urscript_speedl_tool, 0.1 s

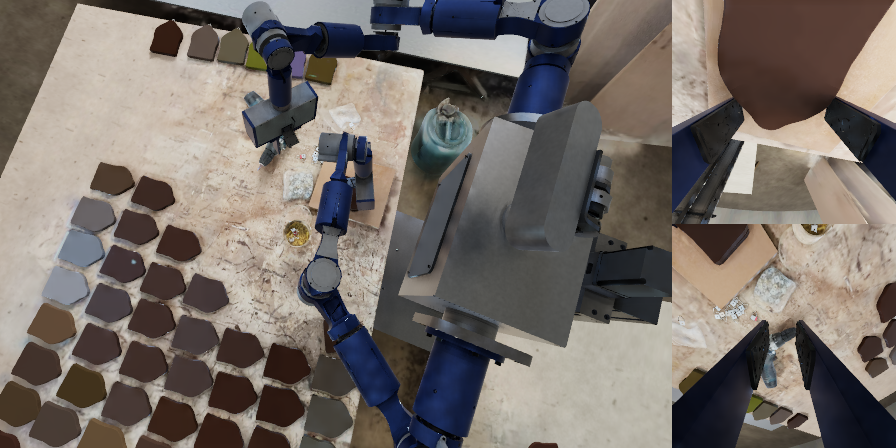R -133 791 364, -13 99 -6, -83 -14 -54, 24. L 87 952 290, 11 99 0, -4 1 100, 81. Camera 1001, 0 98 20, 100 0 0

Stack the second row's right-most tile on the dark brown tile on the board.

speedl(in_tool([0.000, 0.000, 0.000, 0.00, 0.00, 0.00]), a=5) # right
rq_move(183) # right
speedl(in_tool([0.000, 0.000, 0.000, 0.00, 0.00, 0.00]), a=5) # left
rq_move(0) # left
